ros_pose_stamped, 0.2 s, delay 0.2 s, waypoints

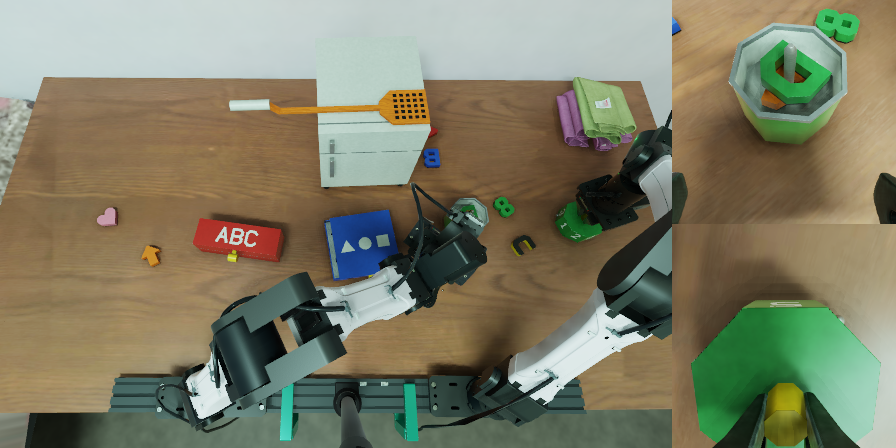R 358 -521 56, 3 -19 -98, -96 -29 3, 16. L 293 -205 84, 59 -49 -64, -63 -78 1, 90. Camera 67 33 794, 34 -1 -94, 0 -100 1
right_pose: {position: {x: 0.3575, y: -0.5214, z: 0.0561}, orientation: {x: 0.799, y: -0.593, z: 0.071, w: 0.069}}
right_gripper: {position: 0.0159}
left_pose: {position: {x: 0.2935, y: -0.2054, z: 0.0841}, orientation: {x: 0.854, y: -0.302, z: 0.398, w: 0.145}}
left_gripper: {position: 0.0898}

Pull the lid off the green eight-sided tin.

right_pose: {position: {x: 0.3612, y: -0.5192, z: 0.0494}, orientation: {x: 0.799, y: -0.595, z: 0.071, w: 0.061}}
right_gripper: {position: 0.0014}
left_pose: {position: {x: 0.2935, y: -0.2038, z: 0.0823}, orientation: {x: 0.854, y: -0.306, z: 0.397, w: 0.137}}
left_gripper: {position: 0.0904}
